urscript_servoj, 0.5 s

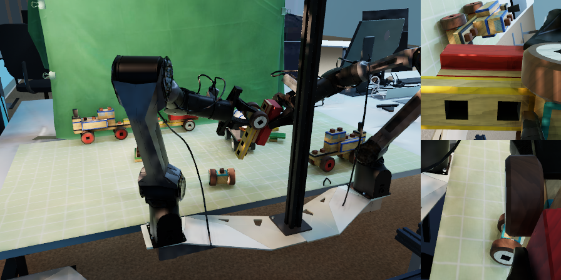R joints 27 60 -30 76 50 -117, 144 -45 201, 11 88 -46, 97 0 22, 52. L joints -28 65 -30 -92 56 41, 138 17 219, 3 -96 -27, -23 -27 94, 31. Camera -689 424 499, 88 -31 -36, -33 -94 0
servoj([0.4676, 1.0408, -0.5302, 1.3183, 0.8698, -2.0444]) # right
rq_move(123) # right
servoj([-0.4941, 1.1388, -0.5243, -1.5994, 0.9837, 0.7226]) # left
rq_move(176) # left

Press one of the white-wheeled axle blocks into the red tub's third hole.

servoj([0.4701, 1.0379, -0.5490, 1.3411, 0.8960, -2.0398]) # right
rq_move(153) # right
servoj([-0.5089, 1.1529, -0.5275, -1.6049, 0.9811, 0.7470]) # left
rq_move(206) # left
